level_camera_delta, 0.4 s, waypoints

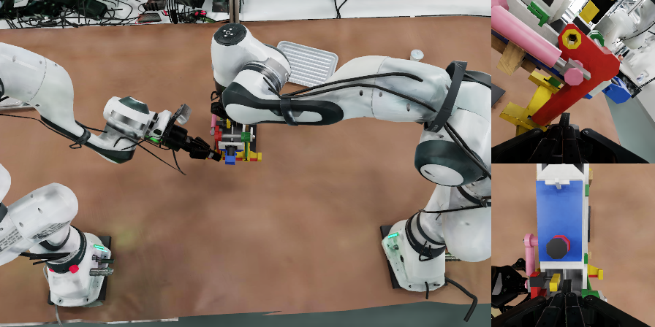R -29 936 579, 0 100 1, 100 0 -3, 0. L -86 1051 524, 89 35 -29, 2 -66 -75, 0. Camera 1221, 0 90 43, 100 0 0

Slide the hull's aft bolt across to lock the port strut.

R482501504500501499501 L501495506500499499501
